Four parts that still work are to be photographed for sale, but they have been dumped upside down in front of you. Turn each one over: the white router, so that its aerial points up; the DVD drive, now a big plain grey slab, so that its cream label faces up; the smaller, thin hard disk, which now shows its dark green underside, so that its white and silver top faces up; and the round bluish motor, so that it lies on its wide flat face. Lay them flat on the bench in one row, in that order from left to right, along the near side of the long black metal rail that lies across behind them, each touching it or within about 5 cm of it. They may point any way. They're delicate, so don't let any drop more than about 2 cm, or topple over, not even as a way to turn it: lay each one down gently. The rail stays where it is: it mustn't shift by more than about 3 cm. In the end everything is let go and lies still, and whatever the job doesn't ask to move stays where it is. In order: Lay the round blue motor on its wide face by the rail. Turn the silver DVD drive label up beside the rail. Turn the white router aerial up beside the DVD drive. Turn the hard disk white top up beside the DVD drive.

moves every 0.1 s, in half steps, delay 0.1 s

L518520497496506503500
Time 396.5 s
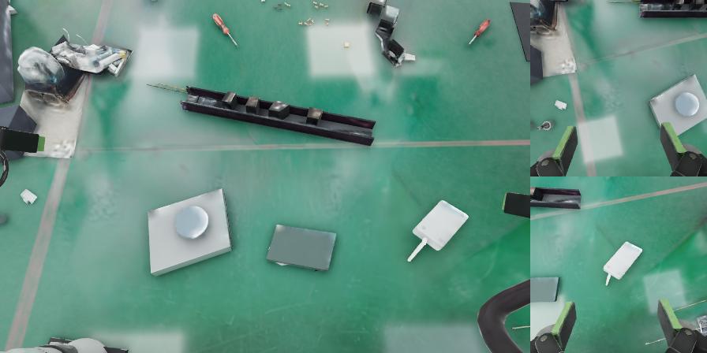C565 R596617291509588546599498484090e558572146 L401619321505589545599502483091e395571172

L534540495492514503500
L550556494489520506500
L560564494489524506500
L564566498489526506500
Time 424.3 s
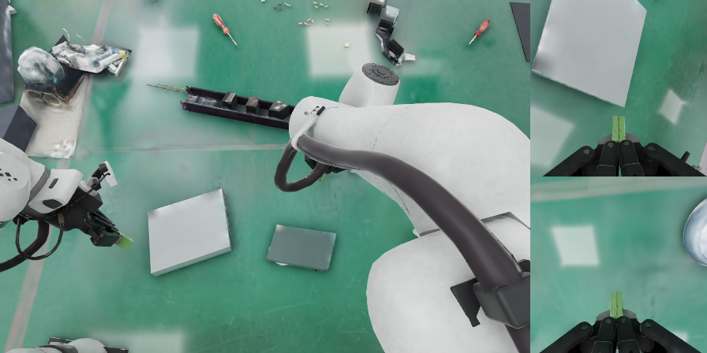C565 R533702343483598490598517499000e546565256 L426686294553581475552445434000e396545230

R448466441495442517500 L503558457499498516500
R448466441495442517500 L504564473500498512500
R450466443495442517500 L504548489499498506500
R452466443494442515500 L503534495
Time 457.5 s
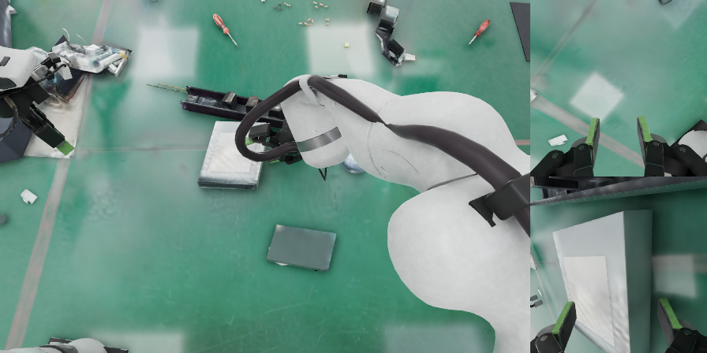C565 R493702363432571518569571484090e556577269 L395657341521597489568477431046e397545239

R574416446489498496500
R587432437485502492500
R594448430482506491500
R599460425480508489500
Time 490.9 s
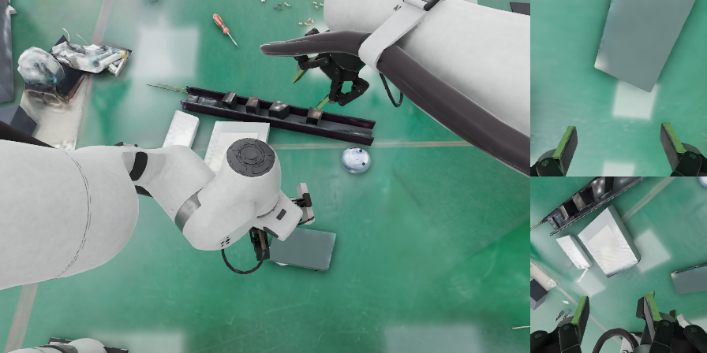C565 R519636358460591507570536438065e564551237 L495695303500600498518498402091e427551251

L532536483504516499500
L528534487504514499500
L521536495504510501500
L516536501504506501500
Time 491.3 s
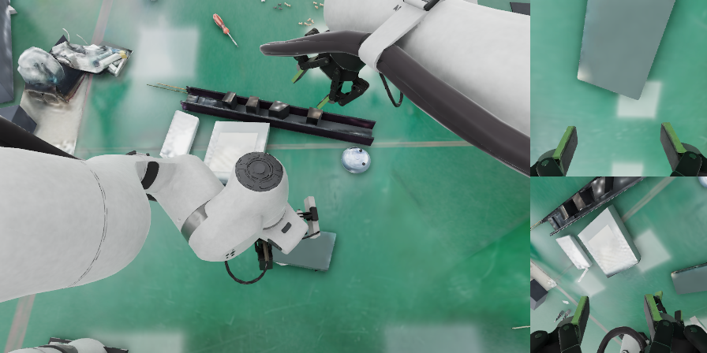C565 R519636358460591507570536438065e564551237 L498698299500600498511498401091e429552251

L513536506504504501500
L513536508
L513536508
L515536508
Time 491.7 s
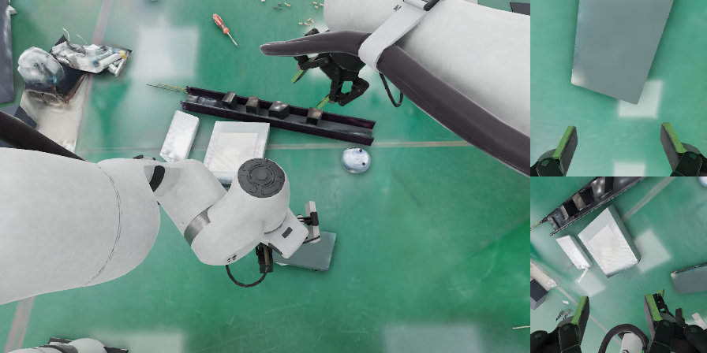C565 R519636358460591507570536438065e564551237 L498701299500600498510498401091e431553252

L515534508
L515528508
L515522508
L516516510
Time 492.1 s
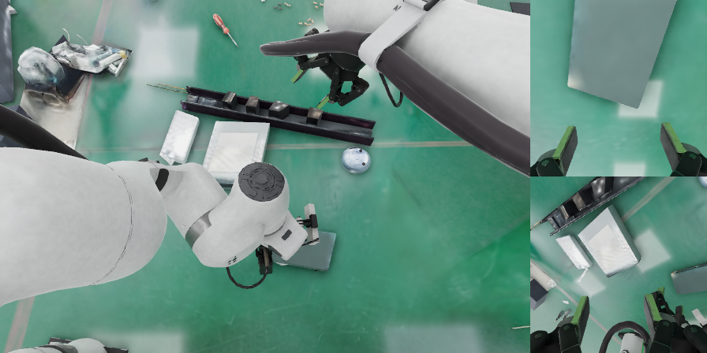C565 R519636358460591507570536438065e564551237 L498703299500600498510498401091e433554253

L518514509
L515512508
L513510508
L509506507
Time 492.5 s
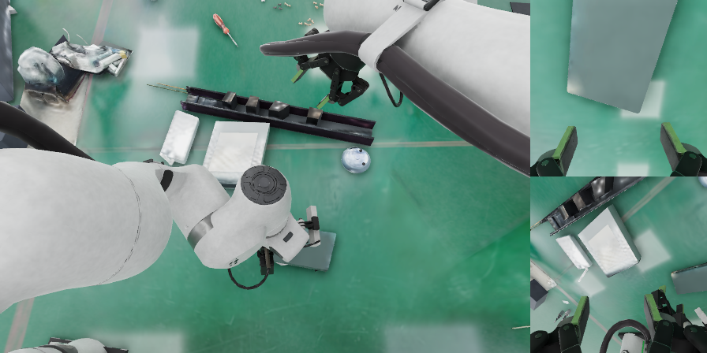C565 R519636358460591507570536438065e564551237 L500705299500600499508499400091e434555254

L503502506
L501500504
hold
L498496500
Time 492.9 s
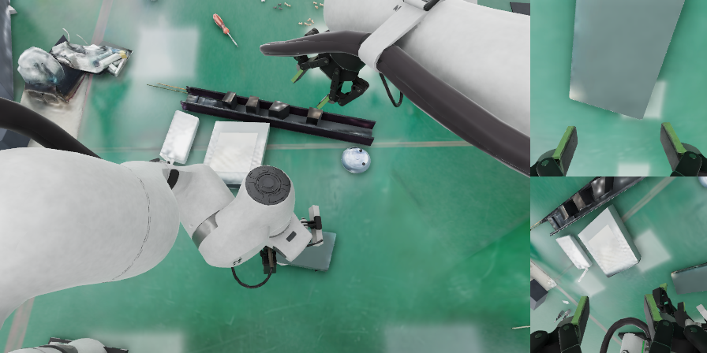C565 R519636358460591507570536438065e564551237 L500705300500600500509500400091e436556254

L498498498
L498498498
L498498498
L498498498
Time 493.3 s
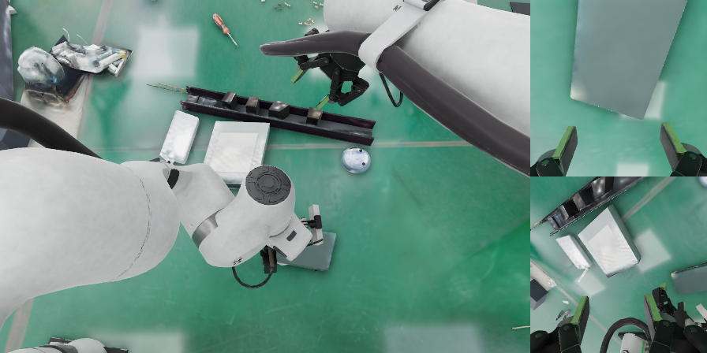C565 R519636358460591507570536438065e564551237 L500706300500600500509500400091e436556255

L498498498
L498498498
L498498498
L502510498
L506522497
L508524497
L506532499
L506534501
L507534503
L509526503
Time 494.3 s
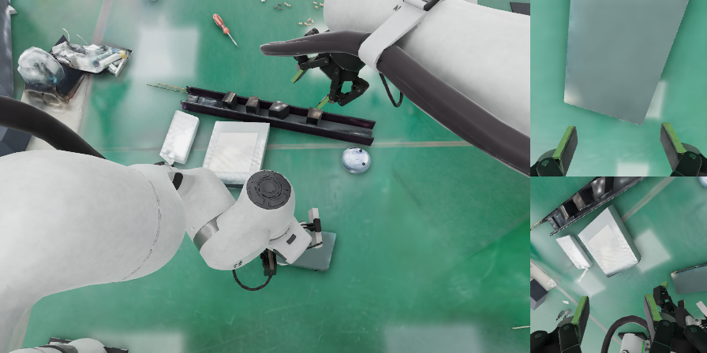C565 R519636358460591507570536438065e564551237 L500709299499600500509500400091e438557255

L509524503
L506524501
L506520501
L504522499
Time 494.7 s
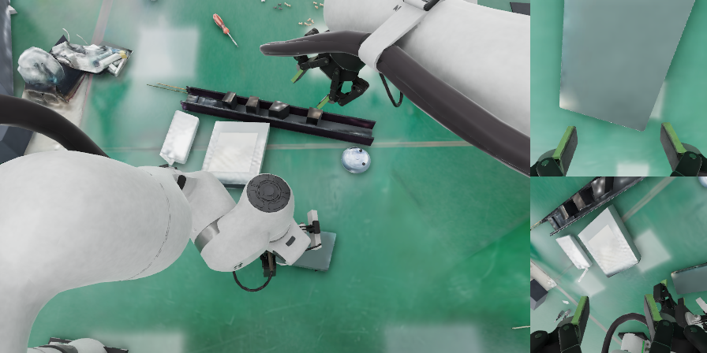C565 R519636358460591507570536438065e564551237 L500711299499600500509500400091e439559256

L504522499
L504518499
L504514499
L506510499
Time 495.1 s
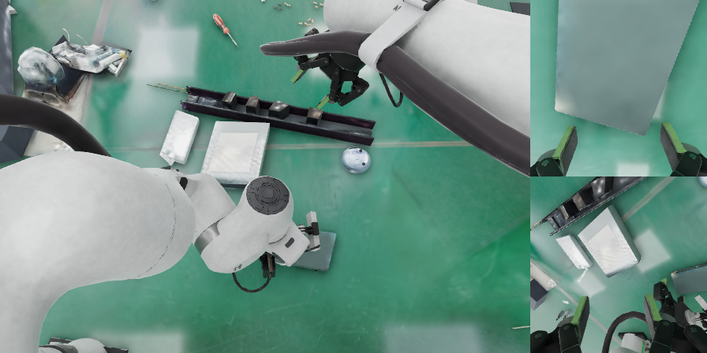C565 R519636358460591507570536438065e564551237 L500713299499600500509500400091e440560257

L506508499
L506508499
L506508499
L504506499
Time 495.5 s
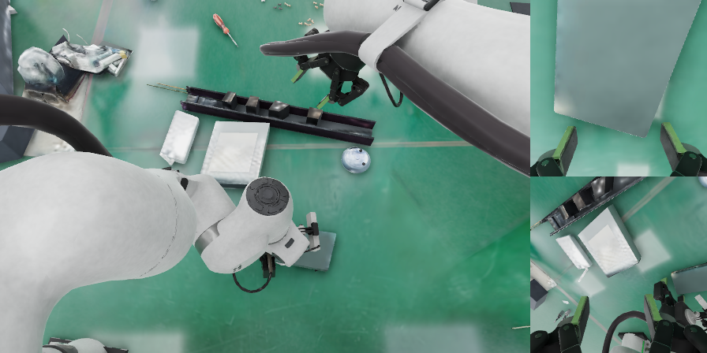C565 R519636358460591507570536438065e564551237 L500714299499600500509500400091e441560257

L504504499
L504500499
L504500499
hold
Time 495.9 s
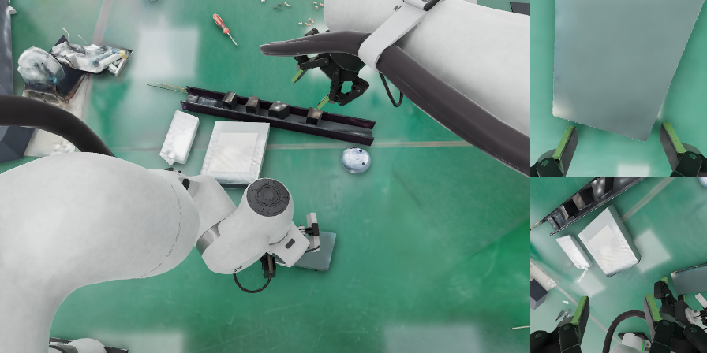C565 R519636358460591507570536438065e564551237 L500715299499600500509500400091e441560258

hold
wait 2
L501498504
L501498508
L502498514
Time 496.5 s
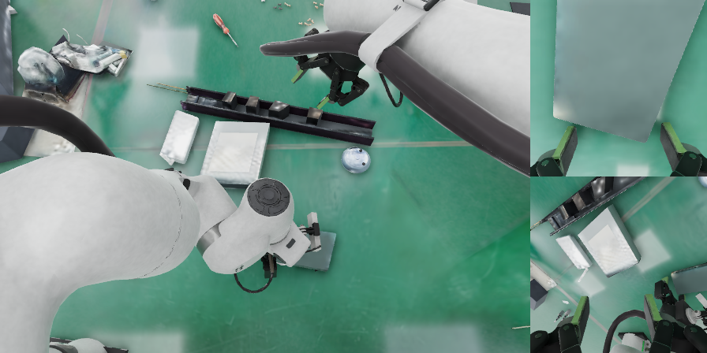C565 R519636358460591507570536438065e564551237 L501714299500600500509500400091e442560258

L501500516
L499500518
L499500516
L498500514498504500500
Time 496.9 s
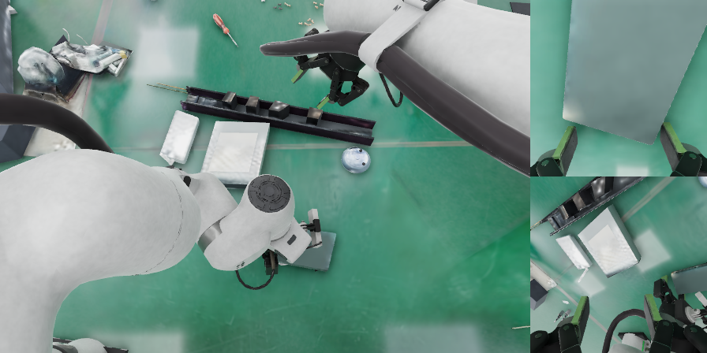C565 R519636358460591507570536438065e564551237 L501714301500600501511500401091e442561258

L498500512498506500500
L498500511498508502500
L498500511498510502500
L498500512498512502500
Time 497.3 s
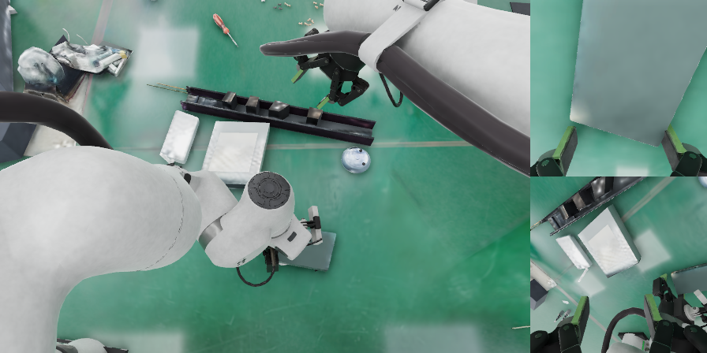C565 R519636358460591507570536438065e564551237 L502714302501600501511501401091e442561259

L498500514498514502500
L501500518498518502500
L503500520498524502500
L503498520498526502500
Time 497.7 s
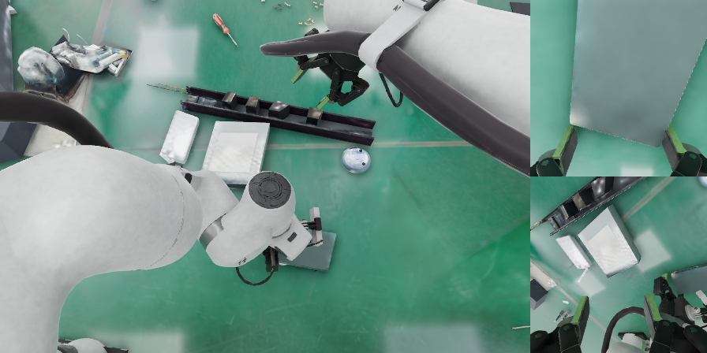C565 R519636358460591507570536438065e564551237 L502715303501600500505500400091e442562260

L503498522498528502500
L503498522500528502500
L503498522501528504500
L505498521501528504500
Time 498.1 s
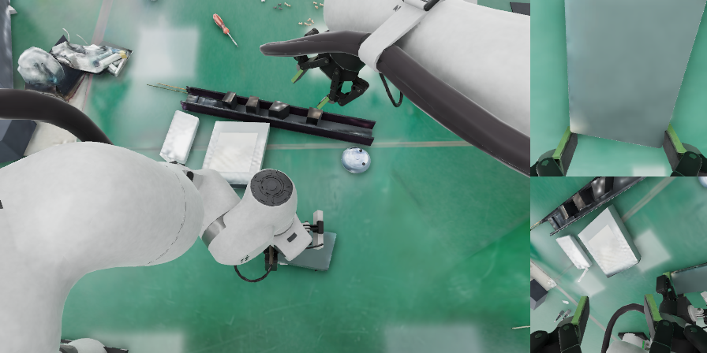C565 R519636358460591507570536438065e564551237 L504715303502600500495500400091e442562260

L505498519501528504500
L505498519501524504500
L505498519501522504500
L505498517501518504500
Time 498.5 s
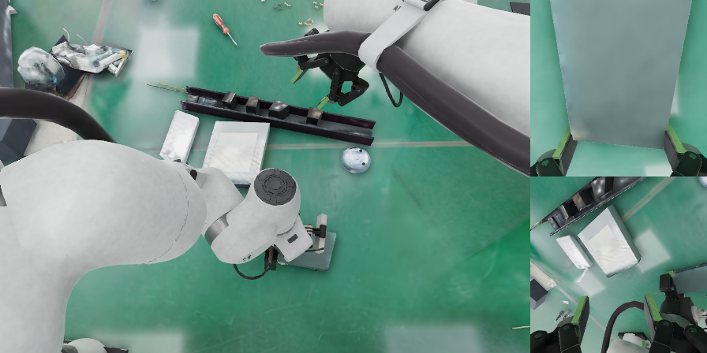C565 R519636358460591507570536438065e564551237 L505715303501600500486500401091e442562261

L503498518501514504500
L503498518501512504500
L503498518501510504500
L501498516501510504500
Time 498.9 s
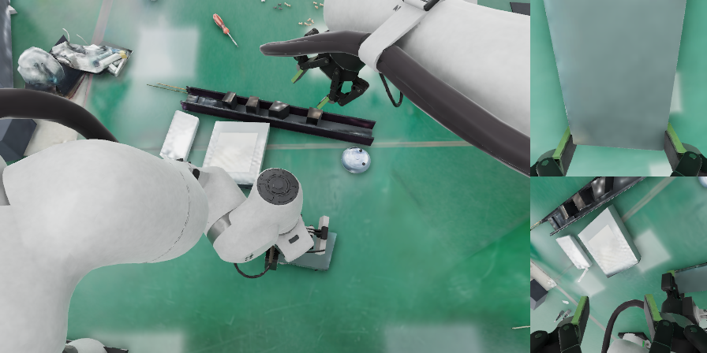C565 R519636358460591507570536438065e564551237 L506715303501600500483500401091e443563261

L501498516501510504500
L499498516500508502500
L499498516500508502500
L499498516500508502460
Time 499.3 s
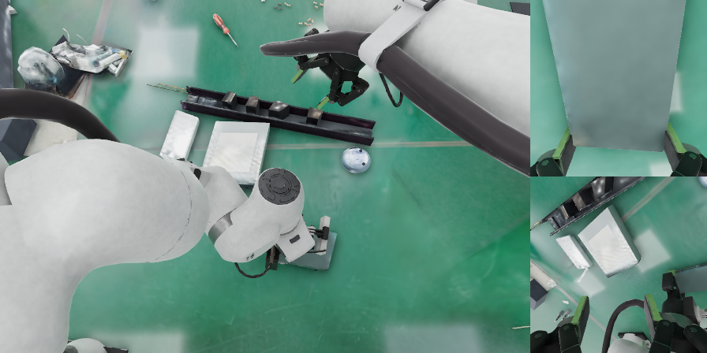C565 R519636358460591507570536438065e564551237 L506715303501600499482500402091e443563262

L497498517501508504460
L496500513500506502460
L495500509
L495500505
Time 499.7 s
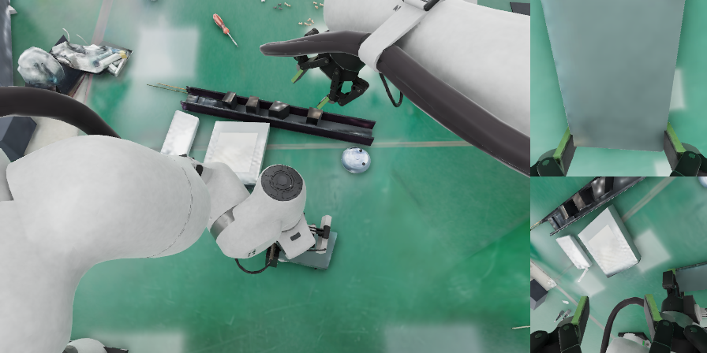C565 R519636358460591507570536438065e564551237 L507715305500600500479500402090e443563262

L494500503
L494500501
L494500501
L494500501
L494500501
L494500501
L494500501
L494500501
L494500501
L494500501
L494500501
L494500501
L494500501
L494500501
L494500501
L494500501
L494500501
L494478501
L494456501
L494434501498496500490
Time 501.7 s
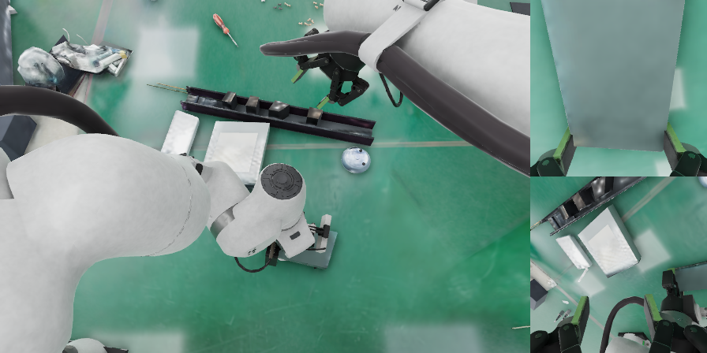C565 R519636358460591507570536438065e564551237 L506714306500600499479499402090e442563262

L499414496498494498490
L505400495491486491490
L511394492483476484490
L513402492476468479490
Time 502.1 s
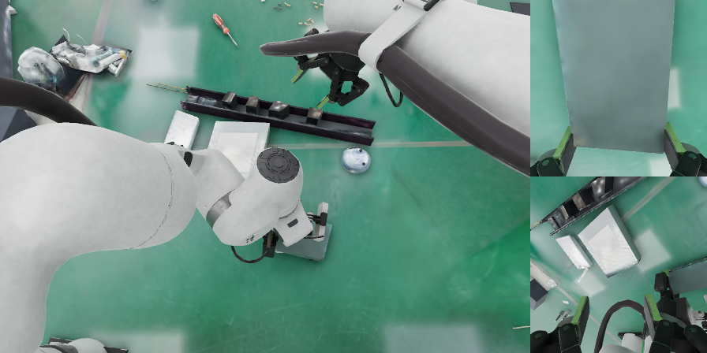C565 R519636358460591507570536438065e564551237 L504706309501600496487496401090e437560261

L513410494472464476490
L515422494470464476490
L517428493470464474490
L521432493470462474490
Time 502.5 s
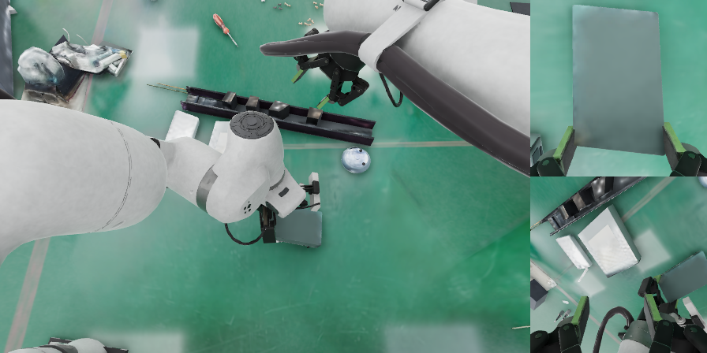C565 R519636358460591507570536438065e564551237 L503698312511598485504485401090e431557261

L525432492470462474490
L525430492469462473490
L527428494469462473490
L527428494471462472490
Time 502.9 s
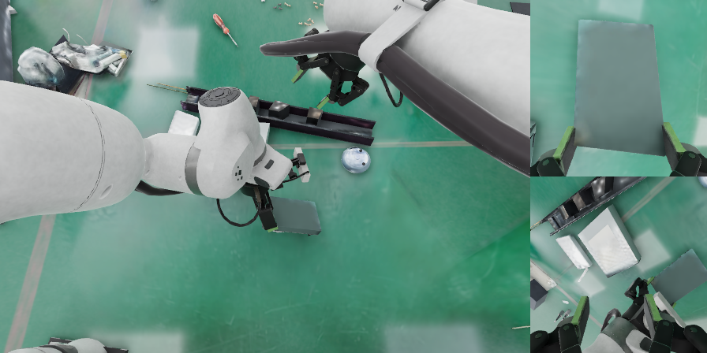C565 R519636358460591507570536438065e564551237 L502692315528592474524467409090e427555263

L526426496471462472490
L528426496471462472490
L526426496469462473490
L526426498469460473490
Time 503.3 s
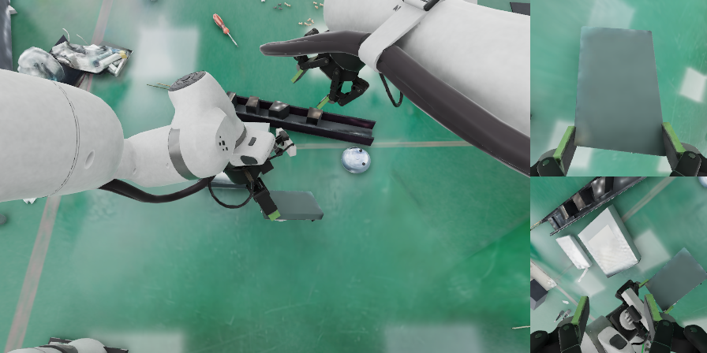C565 R519636358460591507570536438065e564551237 L503687318542586469536453419090e424555263

L526426500469460473490
L526426500469460473490
L524426500469460473490
R508510485 L522426500469458473490
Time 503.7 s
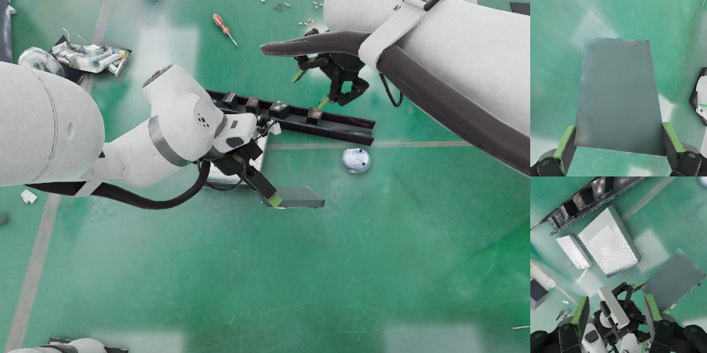C565 R519636358460591507570536438065e564551237 L503680321559574468546436438090e420554264

R515522467 L518426499470456474490
R523532452 L516426497468456475490
R529536439 L515424494466456475490
R533532430 L513424494466456475490
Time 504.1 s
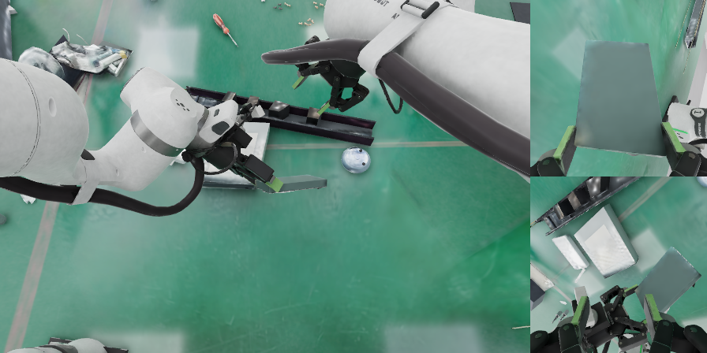C565 R520640356460591506570535438065e564551236 L504675325572563472548425455090e418553264

R535528426 L513424494466456475490
R527516439 L512436488473468482490
R525514441 L514440486475470484490
R524512446 L518442485477472483490
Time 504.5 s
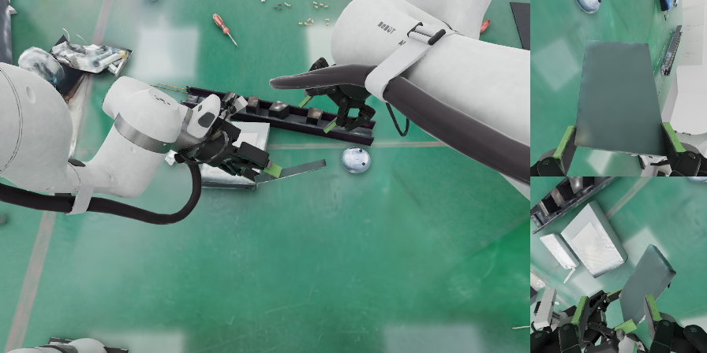C565 R524646348460591506570535438065e565549232 L504669328582553479548415476090e416552263

R522512448 L520442487477472481490
R519508456 L516448483481478485490
R515502467 L521458480486484488490
R512496476 L525464478488490490490
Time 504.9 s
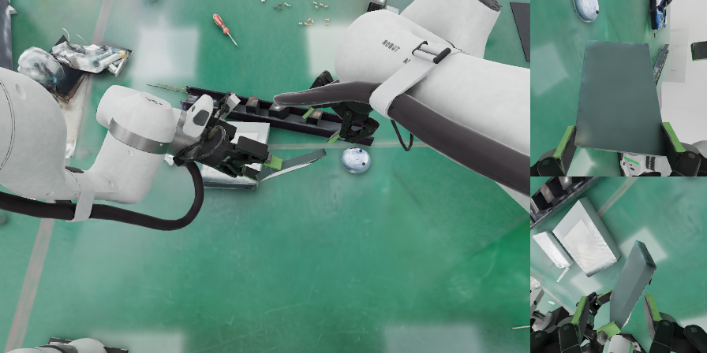C565 R525648344460591506570535438065e565548229 L505667329587547484545412486090e415552262

R511492480 L531468477489492492490
R509492482 L535472476491492491490
R510492484 L539476476491492493490
R508492485 L541480475491494493490
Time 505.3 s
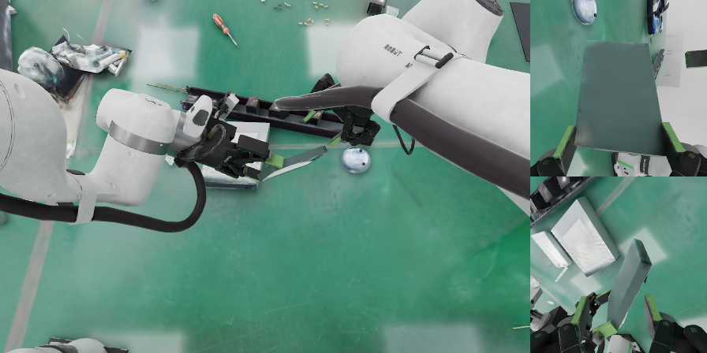C565 R526648343460591507570535438065e566547227 L506665329588545486544411490090e415552262

R506494489 L537482476491494495490
R503498493 L531484479493494495490
L527484481493496497490
L523484482493496497490
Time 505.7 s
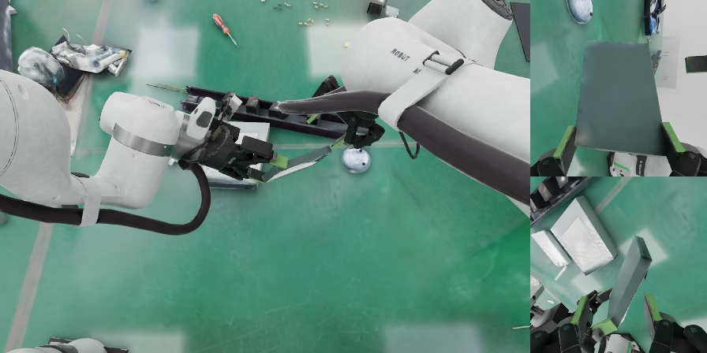C565 R527647341460591507570536438065e566547225 L508665328589544486543410491090e416552262

R497502505 L523484482495496497490
R497502505 L523484482495496497490
R497502505 L520486483
R497502505 L510488486
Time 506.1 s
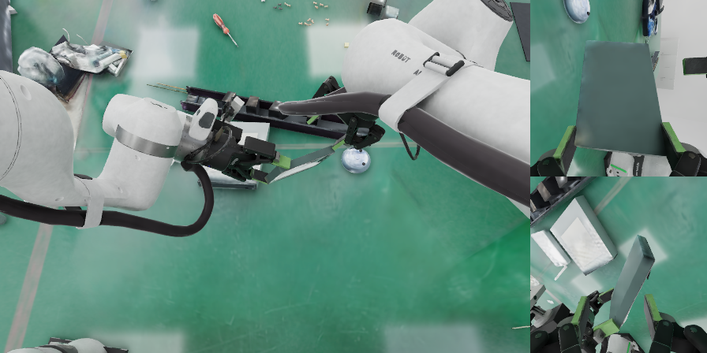C565 R527647341460591507570536438065e566547224 L510665327589542486542409492090e416552261

R497502505 L501490494
R497502505 L496492499
R497502505 L494494501
R497502505 L494496501
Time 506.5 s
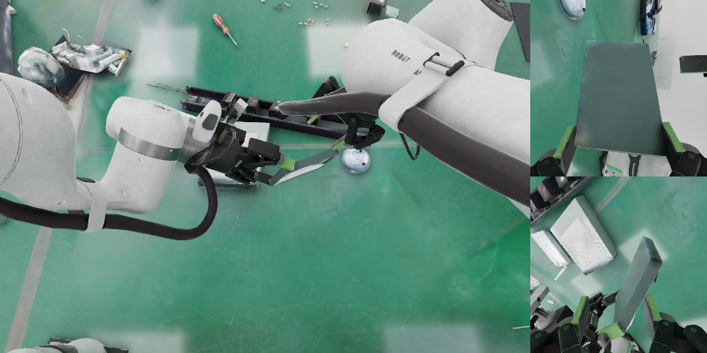C565 R527647341460591507570536438065e566547224 L512663326590542486541409494090e416551260

R497502505 L496498501
R499500504 L496500503
R499500504
R499498504
